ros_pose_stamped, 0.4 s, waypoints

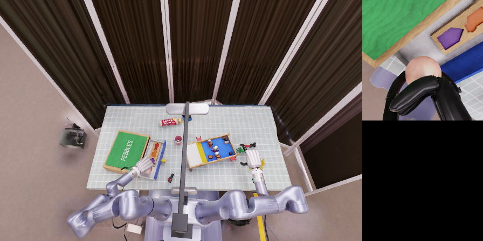R 331 -348 224, 38 64 -66, 82 9 56, 101, tips -39 70 134, -47 157 135, -43 80 79, -55 82 65, -70 76 55. L 264 246 90, -15 -14 -98, 67 -74 0, 52, tips 29 87 121, 51 126 140, 44 69 83, 55 73 67, 70 70 57. Camera -106 -2 1348, 51 3 -86, 4 -100 -1
right_pose: {position: {x: 0.3310, y: -0.3482, z: 0.2240}, orientation: {x: -0.538, y: -0.737, z: -0.408, w: 0.039}}
right_gripper: {position: 0.1010}
right_thumb: {thumb_x: -0.0395, thumb_y: 0.0701, thumb_z: 0.1336}
right_index: {index_x: -0.0472, index_y: 0.1572, index_z: 0.1352}
right_middle: {middle_x: -0.0425, middle_y: 0.0796, middle_z: 0.0790}
right_ring: {ring_x: -0.0550, ring_y: 0.0816, ring_z: 0.0651}
right_little: {little_x: -0.0703, little_y: 0.0765, little_z: 0.0545}
left_pose: {position: {x: 0.2638, y: 0.2461, z: 0.0898}, orientation: {x: 0.929, y: 0.356, z: -0.094, w: 0.038}}
left_gripper: {position: 0.0523}
left_thumb: {thumb_x: 0.0293, thumb_y: 0.0865, thumb_z: 0.1211}
left_index: {index_x: 0.0509, index_y: 0.1257, index_z: 0.1396}
left_middle: {middle_x: 0.0442, middle_y: 0.0693, middle_z: 0.0828}
left_ring: {ring_x: 0.0550, ring_y: 0.0727, ring_z: 0.0666}
left_little: {little_x: 0.0705, little_y: 0.0704, little_z: 0.0569}

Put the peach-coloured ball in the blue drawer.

left_pose: {position: {x: 0.2631, y: 0.2444, z: 0.0645}, orientation: {x: 0.929, y: 0.356, z: -0.096, w: 0.041}}
left_gripper: {position: 0.0374}
left_thumb: {thumb_x: 0.0293, thumb_y: 0.0864, thumb_z: 0.1213}
left_index: {index_x: 0.0510, index_y: 0.1256, index_z: 0.1396}
